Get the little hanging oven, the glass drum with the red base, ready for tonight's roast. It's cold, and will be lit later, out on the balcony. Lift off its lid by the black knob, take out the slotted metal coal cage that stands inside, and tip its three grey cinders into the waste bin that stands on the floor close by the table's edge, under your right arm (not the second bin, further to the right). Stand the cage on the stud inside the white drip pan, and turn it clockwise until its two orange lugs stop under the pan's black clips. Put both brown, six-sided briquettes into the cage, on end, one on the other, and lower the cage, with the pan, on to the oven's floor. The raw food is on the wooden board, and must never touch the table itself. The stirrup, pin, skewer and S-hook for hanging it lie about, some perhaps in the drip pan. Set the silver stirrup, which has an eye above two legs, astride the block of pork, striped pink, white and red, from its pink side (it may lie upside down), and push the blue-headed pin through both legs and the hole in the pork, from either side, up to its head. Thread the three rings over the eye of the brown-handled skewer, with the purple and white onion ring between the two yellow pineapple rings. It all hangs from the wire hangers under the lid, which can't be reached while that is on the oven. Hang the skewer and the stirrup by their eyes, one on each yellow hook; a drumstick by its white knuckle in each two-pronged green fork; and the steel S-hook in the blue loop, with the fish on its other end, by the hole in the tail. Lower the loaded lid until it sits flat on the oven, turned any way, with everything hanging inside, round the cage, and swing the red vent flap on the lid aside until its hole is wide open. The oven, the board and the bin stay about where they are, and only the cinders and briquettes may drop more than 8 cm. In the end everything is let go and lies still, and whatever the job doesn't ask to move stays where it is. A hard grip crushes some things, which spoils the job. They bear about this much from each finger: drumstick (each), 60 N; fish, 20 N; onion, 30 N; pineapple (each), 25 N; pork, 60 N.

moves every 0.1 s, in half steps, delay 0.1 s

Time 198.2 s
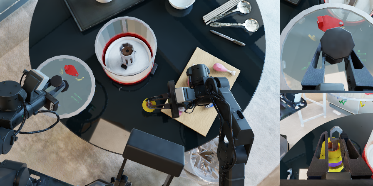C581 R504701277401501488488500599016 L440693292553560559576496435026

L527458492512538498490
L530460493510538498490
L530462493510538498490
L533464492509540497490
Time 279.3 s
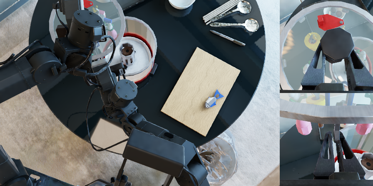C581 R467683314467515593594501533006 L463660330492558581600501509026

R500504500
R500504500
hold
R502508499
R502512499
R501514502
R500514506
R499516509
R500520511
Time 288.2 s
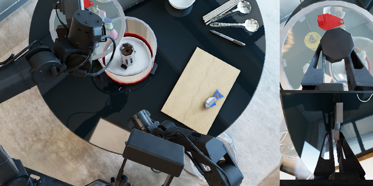C581 R516741249514599505476499597006 L463659330493558581600501509026

R492500501
R490500502
R490500502
R492500501
R492500501
R492500501
R492500501
R492500501
R490500502
R490500502
R492500501
R492500501500500504516
R490500502500500504516
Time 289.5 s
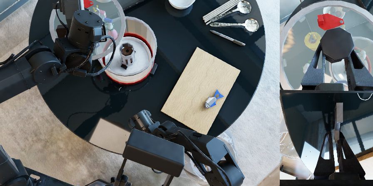C581 R516741249515599505476499597008 L463659330493558581600501509026

R490498502500500504513
R489498500
R489500500
R489498500
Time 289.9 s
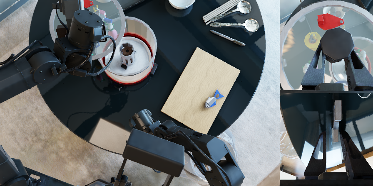C581 R516741249515599505476499597021 L463659330493558581600501509026

R491498499
R491500499
R492498501
R493498498
R496500500
hold
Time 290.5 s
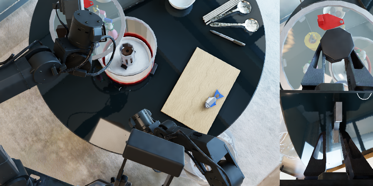C581 R516741249514599504476499597021 L463659330493558581600501509026

hold
R496470501 L502500499496514500490
R494446500 L504500499492526501490
R494438507504500500500 L497496499492522501490
R494448517510516503500 L492490501497510499490
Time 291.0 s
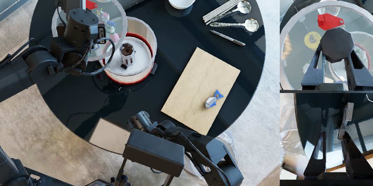C581 R515737246514599501474503597021 L464661330502562578600501496026

R499460513507532502500 L494490502
R499472509504538500500 L498492501
R496478512504538500500 L500494500
R498484511504540500500 L500494500
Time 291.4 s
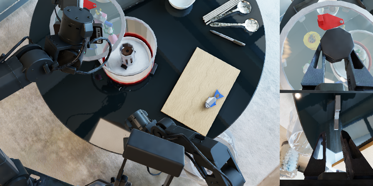C581 R514733247514599499499501600021 L463660330503562578600501495026

R500488511504540500500 L500494500
R502488510504540500500 L500494500
R502488512504542500500 L500496500
R502488512504542499500
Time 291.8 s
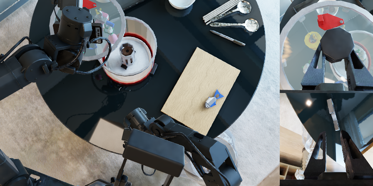C581 R513733246513599495527501596021 L463660330504562579600501495026

R502488512504540499500
R500488511504540500500
R500488511504540500500
R502488510504540500500
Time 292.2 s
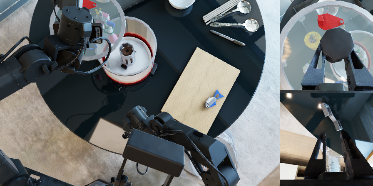C581 R513732246512599491553502585021 L463660330504562579600501495026

R502488510504542500500
R502488510504542499500
R500486513504540499500
R500488511503540501500
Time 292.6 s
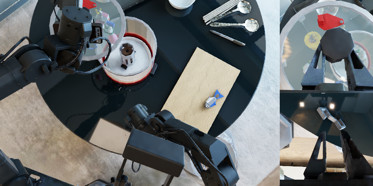C581 R512732246509599487575502566021 L463660330504562579600501495026

R502488510504540500500
R502486512504542500500
R500484513504542500500
R502486512504542500500
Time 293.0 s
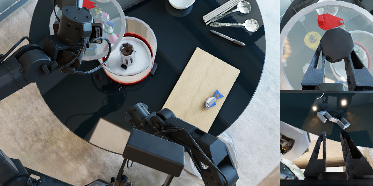C581 R511732245505599484591502542021 L463660330504562579600501495026

R502486512504540500500
R502486512506540500500
R502484512506542500500
R502486510504542500500
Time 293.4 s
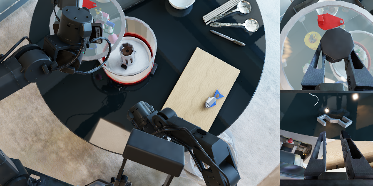C581 R510732245501599483599501515021 L463660330504562579600501495026

R502486512504542500500
R502486512504540500500
R502484512504540500500
R502484512506542500500
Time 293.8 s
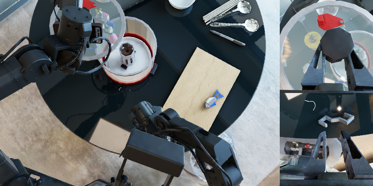C581 R509732245496598483599501483021 L463660330504562579600501495026

R502486512506542500500
R502486510504540500500
R502486510504540500500
R502486512504542500500
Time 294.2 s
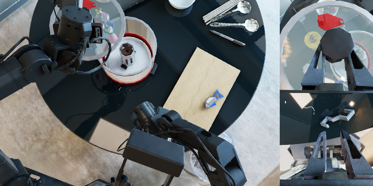C581 R508732245492598484590500456021 L463660330504562579600501495026

R502484512504542500500
R502486512504542500500
R502486512506542500500
R502484510506540500500
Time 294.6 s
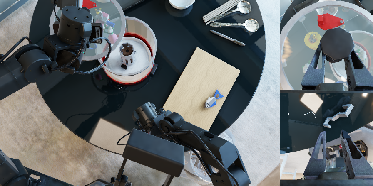C581 R508732245488598487574500432021 L463660330504562579600501495026

R498482507504540500500
R499484509505540502500
R497484510505540502500
R500484511504540500500
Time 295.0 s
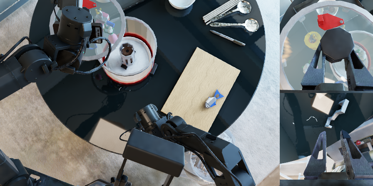C581 R507732245485598490554500416021 L463660330504562579600501495026

R500484511506540500500
R500484511506540500500
R501484508506540500500
R502484510506524500500
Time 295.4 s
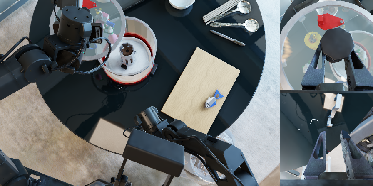C581 R506731245483598494528499404021 L463660330504562579600501495026

R504484511506508500500
R505486513506504500500
R505486513506504500500
R505486513
